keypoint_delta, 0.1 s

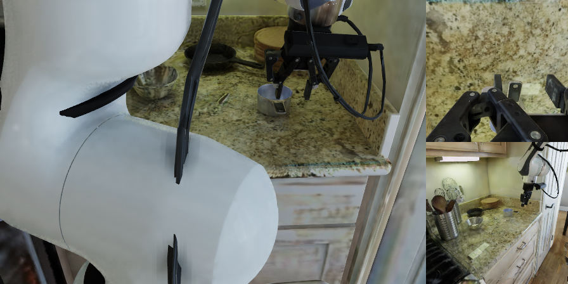R 161 400 750, -6 99 15, -100 -6 -5, 55. Camera 522, 0 57 82, 100 0 0

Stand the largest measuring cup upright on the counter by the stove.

R494512547505500479513505484
